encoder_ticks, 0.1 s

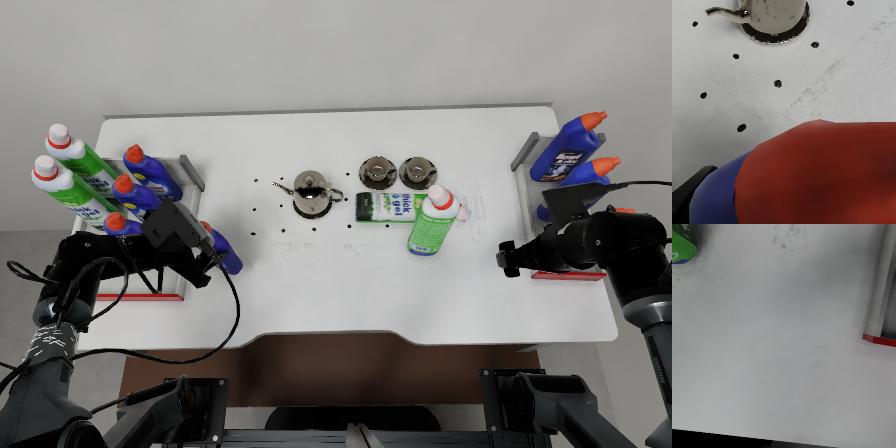R joints -2 64 -49 4 62 -13, 217 -306 211, 28 4 -96, 14 -99 0, 99. L joints 18 68 -40 -46 56 90, 262 245 202, 42 -48 -77, -76 -65 -1, 66. Camera -11 7 862, 41 2 -91, -2 -100 -3
2028,2781,1494,2093,2754,1900,99,2249,2827,1591,1529,2683,3067,66

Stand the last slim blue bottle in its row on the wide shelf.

2264,2787,1469,1938,2695,2226,100,2491,2815,1604,1539,2749,3122,25
